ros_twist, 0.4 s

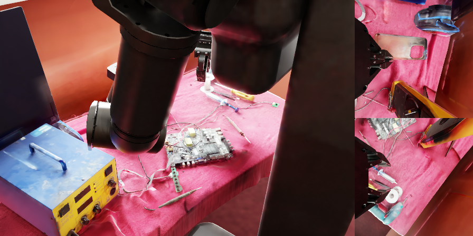R 359 -382 99, 2 -1 -100, 40 -91 2, 63. L 383 -61 47, 32 0 -95, 3 -100 1, 2. Camera -231 518 677, 50 -64 -58, -79 -62 0

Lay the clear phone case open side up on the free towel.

right_twist: {linear: {x: 0.135, y: 0.018, z: -0.016}, angular: {x: -0.02, y: -0.03, z: 0.45}}
right_gripper: {position: 0.042}
left_twist: {linear: {x: -0.001, y: -0.015, z: -0.057}, angular: {x: 0.01, y: 0.01, z: -0.02}}
left_gripper: {position: 0.000}
